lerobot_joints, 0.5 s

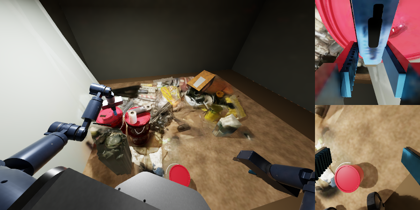R joints 132 -67 38 127 31 -113 -87, 449 -332 132, 43 5 -90, -40 -89 -24, 74. L joints 30 65 98 51 -2 -87 -34, 659 605 62, 31 39 -87, -74 67 3, 23. Torso joints 157. Base. Head 18 42. Camera 146 26 695, 71 23 -66, 31 -95 1
{"right_j1.pos": 131.9, "right_j2.pos": -67.2, "right_j3.pos": 37.5, "right_j4.pos": 127.0, "right_j5.pos": 31.2, "right_j6.pos": -113.2, "right_j7.pos": -87.0, "right_grip.pos": 80, "left_j1.pos": 30.2, "left_j2.pos": 65.1, "left_j3.pos": 98.1, "left_j4.pos": 51.1, "left_j5.pos": -1.8, "left_j6.pos": -87.5, "left_j7.pos": -33.9, "left_grip.pos": 25, "t1.pos": 156.6, "forward.pos": 0.0, "left.pos": 0.0, "turn_left.pos": 0.0, "pan.pos": 17.9, "tilt.pos": 41.9}

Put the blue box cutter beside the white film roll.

{"right_j1.pos": 131.9, "right_j2.pos": -67.2, "right_j3.pos": 37.5, "right_j4.pos": 127.0, "right_j5.pos": 31.2, "right_j6.pos": -113.2, "right_j7.pos": -87.0, "right_grip.pos": 80, "left_j1.pos": 27.5, "left_j2.pos": 65.0, "left_j3.pos": 97.9, "left_j4.pos": 64.5, "left_j5.pos": -12.9, "left_j6.pos": -97.8, "left_j7.pos": -12.4, "left_grip.pos": 14, "t1.pos": 156.6, "forward.pos": -0.1, "left.pos": 0.0, "turn_left.pos": 0.0, "pan.pos": 17.8, "tilt.pos": 41.8}
